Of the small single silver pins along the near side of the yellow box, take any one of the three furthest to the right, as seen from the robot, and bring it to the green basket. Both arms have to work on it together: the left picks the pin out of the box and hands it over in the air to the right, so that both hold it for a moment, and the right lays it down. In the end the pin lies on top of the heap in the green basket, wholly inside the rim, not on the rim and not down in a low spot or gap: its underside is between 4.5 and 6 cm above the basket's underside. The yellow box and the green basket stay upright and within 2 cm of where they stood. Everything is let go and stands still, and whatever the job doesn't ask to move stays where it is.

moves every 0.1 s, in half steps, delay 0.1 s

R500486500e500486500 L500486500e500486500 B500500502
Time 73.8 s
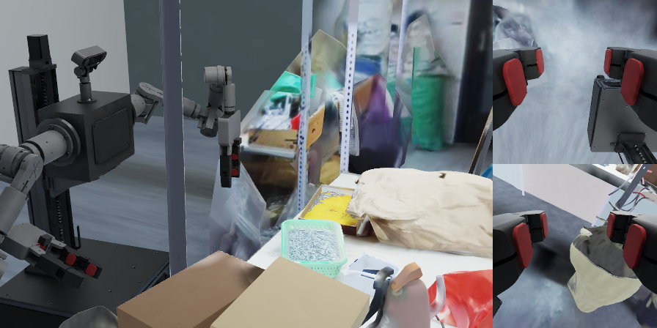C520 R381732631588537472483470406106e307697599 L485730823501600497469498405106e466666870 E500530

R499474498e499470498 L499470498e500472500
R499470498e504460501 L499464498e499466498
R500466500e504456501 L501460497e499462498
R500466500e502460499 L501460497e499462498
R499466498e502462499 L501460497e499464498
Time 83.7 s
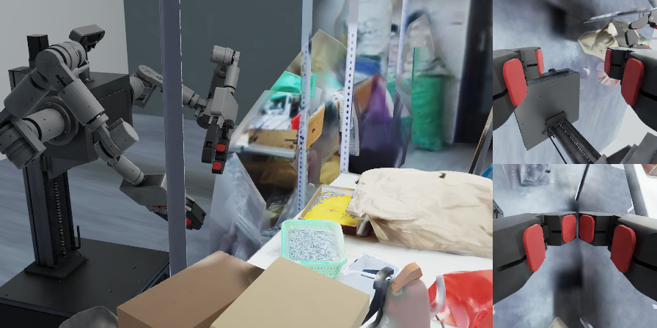C520 R459712676548574546583477450003e372571639 L469691761480579441472438427106e465658858 E500530

R496474508487490511500 L493490473492500502500
R496474508487490511500 L493490473492502502500
R497486505492494507500e493492532 L496496482
R496486506494494506500e489492518 L497496484496500501500
R494478506492494509500 L496492480494500502500
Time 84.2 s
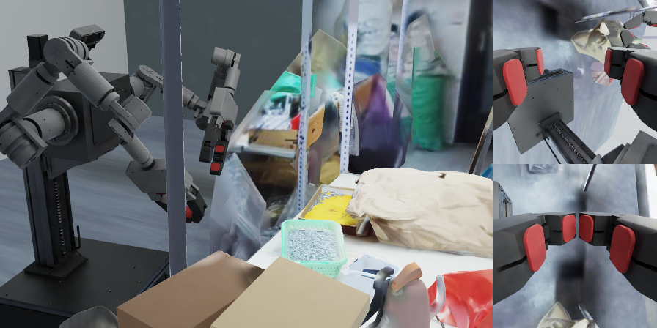C520 R459706678540582542588480457003e372567655 L468689755479575437472434430106e465660856 E500530

R492474509489494510500 L494492477492500502500
R493474511489494510500 L494492477492500502500
R490476509490494509500e489494516 L496494480
R489478510492494509500e488494502 L496496489
R489476512492496509500
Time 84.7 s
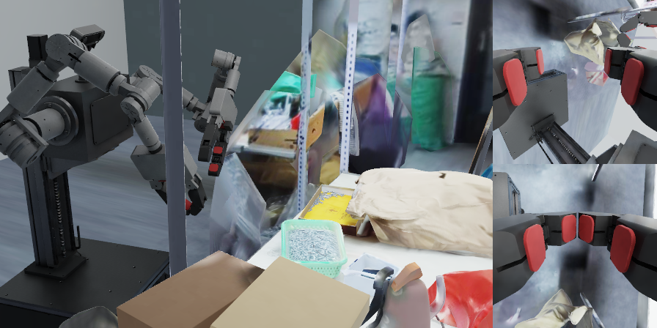C520 R457700681531588537591484462003e370566663 L467687750477572434473430434106e464661855 E500530

R489478512493496511500
R487480513493496511500e500500506
R489480512495496510500e496498495
R490480509494496508500
R492488507496498506500
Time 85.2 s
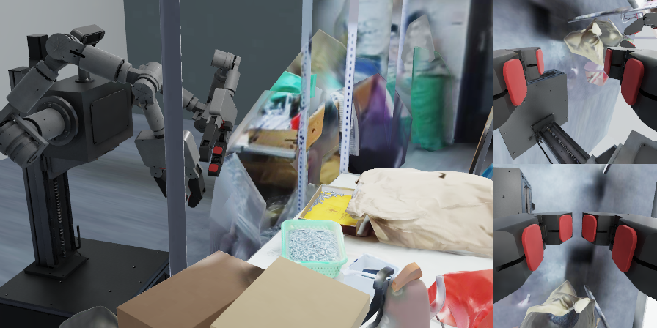C520 R455694684522592533593490466003e369566665 L467687750477572434473430434106e464661854 E500530

R492492509497498505500
R490492509497498505500e496498482
R490492509497500505500e496496476
R492490507497500505500
R494490506497498505500
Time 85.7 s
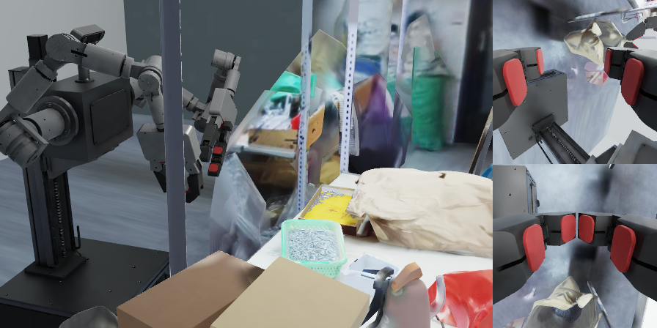C520 R453692686517594531594494466003e370566664 L467687750477572434473430434106e464661854 E500530

R494492506
R492496507497500505500e500500479
R494496506e501500472
R497494503
R497494503499498503500
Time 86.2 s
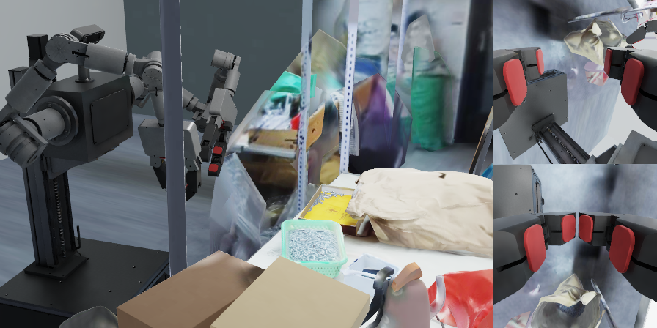C520 R450690688514595529594496467005e370567661 L467687750477572434473430434106e464661854 E500530

R495496504
R495498504e504502480
R495498504499500503500e502502474
R499496503
R498496501499500503500
